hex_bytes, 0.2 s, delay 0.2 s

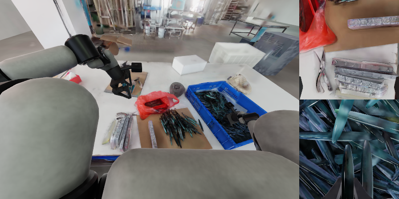R 601 626 423, 3 86 52, 94 -19 27, 11. L -85 319 365, 42 91 4, 9 0 -100, 89. Base. Camera 676, 3 72 69, 100 -4 0

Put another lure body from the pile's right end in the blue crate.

81B81580C7FC80A802F1A800800800800800800011800800800
